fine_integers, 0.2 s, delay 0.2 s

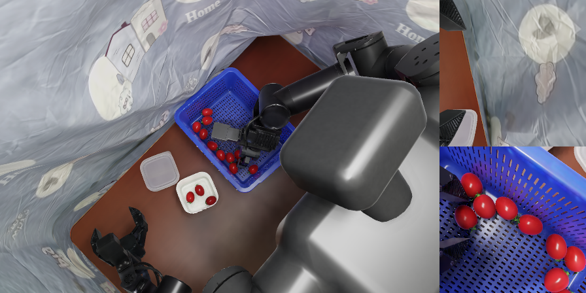R 240 -66 30, 10 10 -99, 50 -87 -4, 52. L 372 342 174, 79 -20 -58, -24 -97 1, 103. Camera 122 172 1273, 15 -16 -98, -73 -68 0
24033,-6561,3050,-29618,-7904,-1869,5238,37165,34166,17418,26736,-3213,13735,10300

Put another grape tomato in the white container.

24360,-6381,2678,-29634,-7908,-1896,1890,37165,34166,17418,26736,-3213,13735,10300
